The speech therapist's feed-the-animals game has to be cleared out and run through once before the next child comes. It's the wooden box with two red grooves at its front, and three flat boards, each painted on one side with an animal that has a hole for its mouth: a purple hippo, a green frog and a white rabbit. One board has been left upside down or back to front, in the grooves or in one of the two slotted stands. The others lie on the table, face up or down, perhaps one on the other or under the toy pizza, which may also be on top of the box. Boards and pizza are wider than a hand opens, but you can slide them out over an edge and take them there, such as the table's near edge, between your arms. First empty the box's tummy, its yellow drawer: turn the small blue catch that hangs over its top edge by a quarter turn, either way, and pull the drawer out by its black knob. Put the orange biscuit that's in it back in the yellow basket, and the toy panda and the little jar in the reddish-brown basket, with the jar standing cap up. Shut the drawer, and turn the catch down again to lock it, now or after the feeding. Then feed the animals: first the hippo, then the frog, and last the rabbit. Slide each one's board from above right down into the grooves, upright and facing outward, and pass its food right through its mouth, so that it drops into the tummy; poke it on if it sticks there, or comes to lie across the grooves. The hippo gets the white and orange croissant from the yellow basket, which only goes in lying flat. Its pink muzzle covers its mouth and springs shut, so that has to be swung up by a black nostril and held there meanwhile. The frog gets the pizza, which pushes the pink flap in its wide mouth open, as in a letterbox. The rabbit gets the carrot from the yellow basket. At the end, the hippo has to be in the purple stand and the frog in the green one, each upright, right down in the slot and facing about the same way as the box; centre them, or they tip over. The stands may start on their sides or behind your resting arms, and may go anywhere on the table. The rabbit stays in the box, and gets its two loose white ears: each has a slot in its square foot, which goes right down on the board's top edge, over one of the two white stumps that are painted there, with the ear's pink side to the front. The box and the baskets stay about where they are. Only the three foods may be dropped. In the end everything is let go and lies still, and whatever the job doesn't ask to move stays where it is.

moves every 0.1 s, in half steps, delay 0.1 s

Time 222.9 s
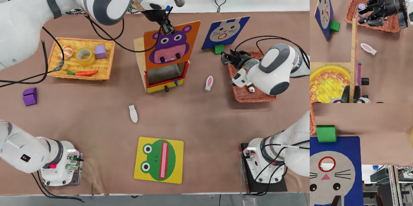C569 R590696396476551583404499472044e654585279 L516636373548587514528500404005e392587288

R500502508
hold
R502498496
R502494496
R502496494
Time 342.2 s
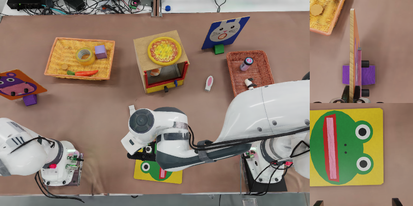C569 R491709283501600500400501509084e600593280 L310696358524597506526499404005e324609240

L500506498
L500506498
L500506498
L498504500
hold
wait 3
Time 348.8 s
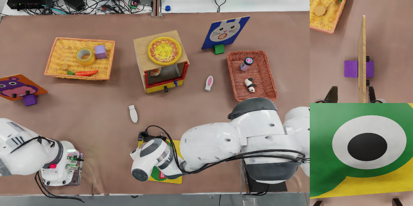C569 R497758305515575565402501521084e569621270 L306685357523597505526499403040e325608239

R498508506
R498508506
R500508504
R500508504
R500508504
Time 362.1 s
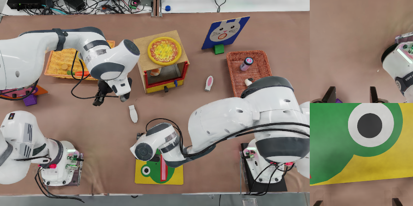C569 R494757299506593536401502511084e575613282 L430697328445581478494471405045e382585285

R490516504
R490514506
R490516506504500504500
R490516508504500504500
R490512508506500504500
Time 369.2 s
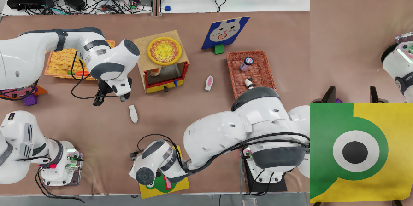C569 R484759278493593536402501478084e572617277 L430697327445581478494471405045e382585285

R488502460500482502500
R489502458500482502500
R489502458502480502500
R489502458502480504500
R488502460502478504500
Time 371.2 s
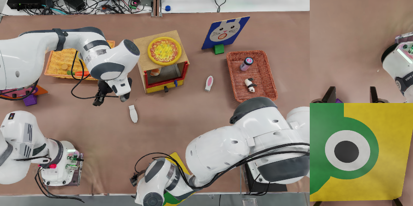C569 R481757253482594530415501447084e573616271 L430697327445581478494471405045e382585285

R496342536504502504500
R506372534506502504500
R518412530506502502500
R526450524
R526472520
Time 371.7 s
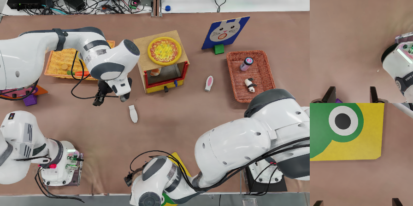C569 R478740255480593530415499447084e579609272 L430697327445581478494471405045e382585285

R520476520
R516474520
R512472518
R510474514
R508482508
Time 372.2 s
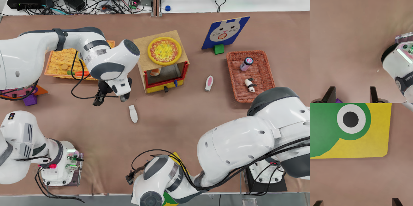C569 R479738257481593531415500447084e580607273 L430697327445581478494471405045e382585285

R506492502
hold
R498506498
R496506498
R494506498
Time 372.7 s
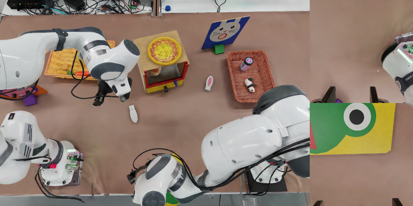C569 R481736258481593532415501447084e582605273 L430697327445581478494471405045e382585285

R494506498
R494506498
R494506498
R494506498
R494506498
R494506498
R516492512496506502500
R540478526494512502500
R562464541492518504500
R560460537494514504500
R572448539494514506500
R580440539494514506500
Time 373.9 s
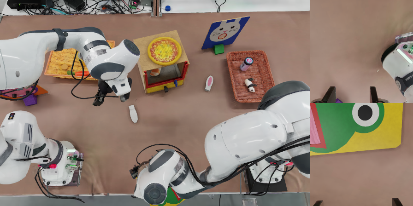C569 R486735263484594531411500454084e586602275 L430697327445581478494471405045e382585285

R590438541492518508500
R576446535494514508500
R578446537494514508500
R580444539494516508500
R585442545492518508500
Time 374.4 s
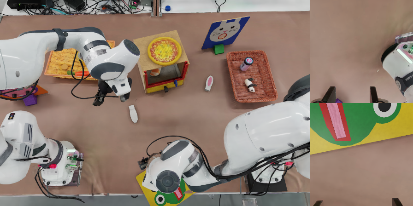C569 R496728270485595528407497464084e597595276 L430697327445581478494471405045e382585285

R570450537494512508500
R572446541494512508500
R573444543494512506500
R579440549492514508500
R564448541496510508500
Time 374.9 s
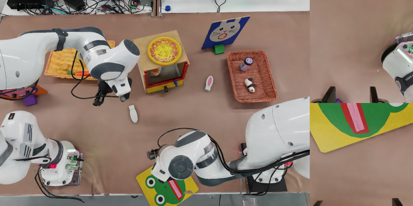C569 R507721277487596525403494476084e610589276 L430697327445581478494471405045e382585284

R565446545496510508500 L520508490508506500500
R567444549494512508500 L538516480516512500500
R573440555494516508500 L556524473526516500500
R559448547496510508500 L546524479522514502500
R561444551496512508500 L544528477524516500500
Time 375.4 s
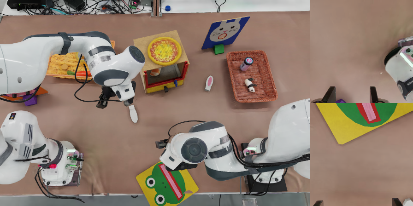C569 R517714285488597522401491487084e623585274 L435698325444582486491477403045e383585284

R565442553496514508500 L544530479526516500500e518502494
R571438561494516508500 L550532475530518498500
R561446549496512506500 L540524478522514498500
R563444551496514506500 L542526475522514496500
R563442553496516506500 L544528479524516494500
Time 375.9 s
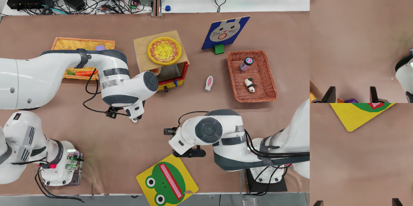C569 R526706295488597519401488499084e637584272 L445703318442582505481493402045e389585281

R567438559494518506500 L550530475528518494500
R553448549496512506500 L538524476522514496500
R553446551494512508500 L540526470524514496500
R551444553494516508500 L546528469526516494500
R555440563492518508500e576514475 L554530465528518492500
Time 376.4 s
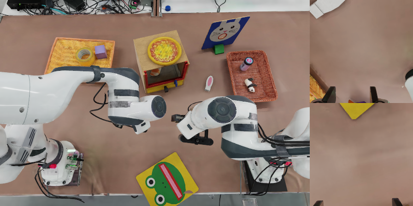C569 R534698304488598516402486511084e648584270 L453706313445580523472508404045e394586277

R545448549494514506500 L542524471522514494500
R541446555494514506500 L542524467522514494500
R537444558494516506500 L548524467524516492500
R535438566492518506500 L558524461528518490500
R527444554492514506500 L548520469522514492500e531510454
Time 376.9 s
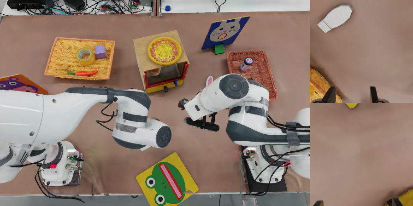C569 R541691316488598513404485525084e654585268 L461711305450577540463523410045e399587272

R517440558492514506500 L550520463522514490500e533514444
R511438562492516506500 L556520461524516490500
R507434572492518506500 L565520455528518488500
R505446558492514506500 L552516465522514490500
R497450564492516506500 L552520463522514488500
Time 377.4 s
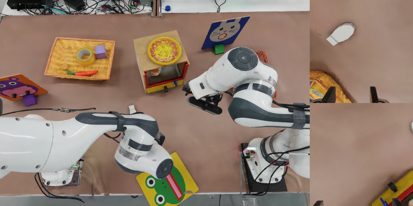C569 R543682327486598510409483537084e655586269 L469714296458573555456537418045e404590263

R489454570490518504500 L552522461524514488500
R483452582490522504500 L557524449526516486500
R481464568492516502500 L547520457520514488500
R471470574490518502500 L547522449520516488500e521528430
R465476578488522502500 L549524445522516486500e517532422
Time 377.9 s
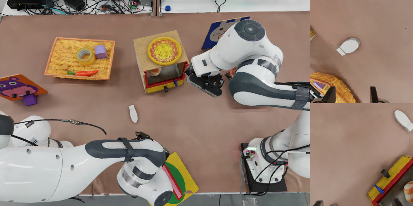C569 R542674338483598507414482548084e652585271 L475718287468567567453550428045e408594252

R459474590486526502500 L553524437524518482500
R467480576490522500500 L545518451520514486500
R461484578490524500500 L545520449520514486500
R453486579488528500500 L545522445520514484500
R447484585486532502500 L547522435522516480500e505546418
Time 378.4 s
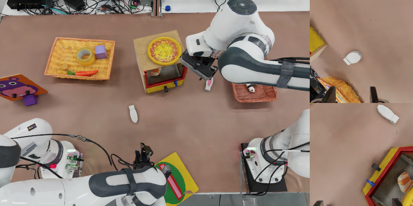C569 R536672350481598503422484561084e642584277 L481721275479559578451563439045e410599240

R457486573490524502500 L537518446518514484500e499540430
R453490577490524502500 L537520438518516484500
R449494577488528502500 L537520434520516482500
R441494583486532502500 L541522424520516478500
R453494569490524500500 L535516444516512484500
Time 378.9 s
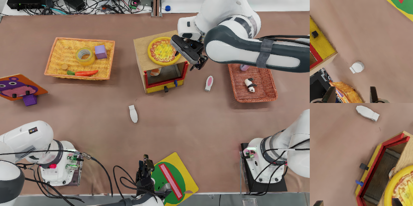C569 R528670362478598498434487574084e631585284 L486725262493551585453574452045e409606228

R447500573490524500500 L531518438518514482500e487552430
R443502575490526502500 L529516434518514482500e481558428
R435502581488530502500 L527516422520516478500
R449502567490524500500 L523510436516512482500
R445504571490524500500 L519510434518510482500
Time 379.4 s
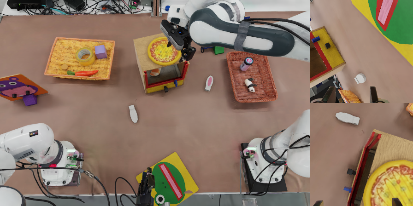C569 R518671373476597495447491584084e618588292 L489729248507543590457583464045e406615216

R439506573490528502500 L519510432518510480500
R433508579488530502500 L519514422518512478500
R447506565492524502500 L515510438514510482500e475558448
R445508567492524502500 L511512432514510480500e469564446
R439510569490526502500 L509512428516512478500
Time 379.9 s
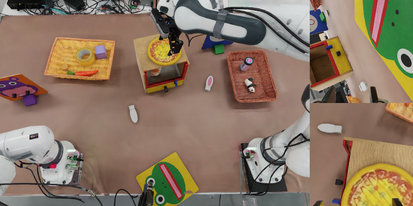C569 R508674383473596493460496592084e607594301 L491733236519533592464590475045e402625206

R431510575488530502500 L507514416516512476500
R445506563492522500500 L505510434512508482500
R463504550496514500500 L503512432512508480500
R480500530498508498500 L503516428510508480500
R492492518 L501518418510508476500
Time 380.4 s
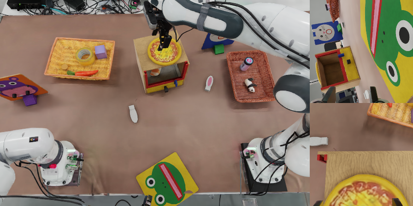C569 R500677391470595491471500596084e599601307 L491735223530524592473595485045e396635199

R498486512 L501514434508506482500e472570468
R500486510 L499514430510508480500e468578468
R502492510 L497514426510508478500
R500498508 L495512420510510476500
R500504504 L497510434508506480500
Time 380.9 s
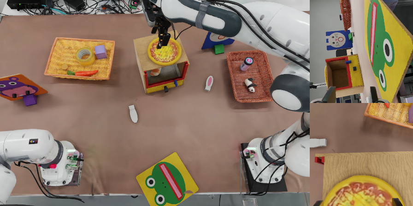C569 R500675392471595491473501596084e598602308 L490738209539514591483598492045e391646194

R498506502 L497510440506506482500
R498504500 L499508450504504484500
L501506456504502486500
L500502462502500488500e490552494
L500500468502500488500
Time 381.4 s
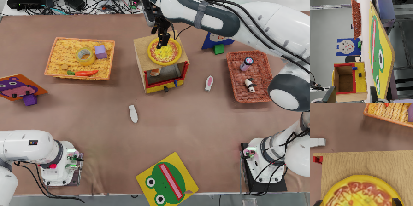C569 R499676393471595491473501596084e598602309 L489741197546505588493600498045e388658191

L500500474502500490500
L500498478502500490500
L500498480500500492500
L500496482500498492500
L500496482500498492500
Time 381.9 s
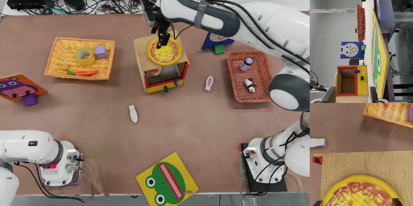C569 R499676393471595491473501596084e598602309 L489742193549502587497600500045e386663191

L500494488500498494500
L502494492
L502492498
L502490500498496496500
L502490502498496496500
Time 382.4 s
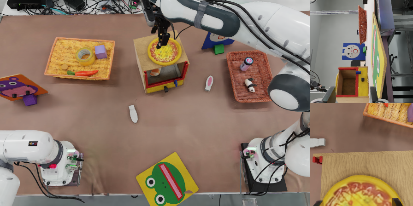C569 R499676393471595491473501596084e598602309 L488743191550500587498600501045e386666191

L502490502498496496500
L502492500
L500496500
hold
hold
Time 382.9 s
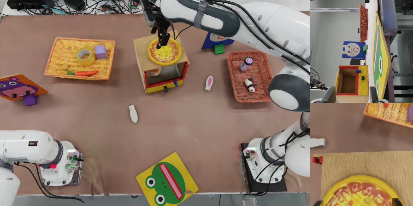C569 R499676393471595491473501596084e597603308 L489742191549500587500600500045e386666191

hold
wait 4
R478518492 L506514510
R456536487 L512530520
R434554483 L518544530
R440554491 L518540526
